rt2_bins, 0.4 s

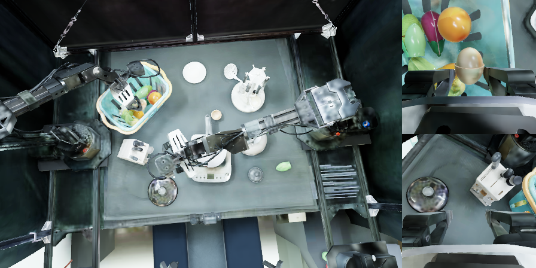R -98 127 146, -2 64 -77, 90 35 26, 51. L 113 236 115, -18 -38 -91, -79 -50 36, 38. Camera -213 21 964, 23 -1 -97, -8 -100 -1

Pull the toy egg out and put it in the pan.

0 160 125 145 144 119 148 48 133 122 145 110 131 107 255
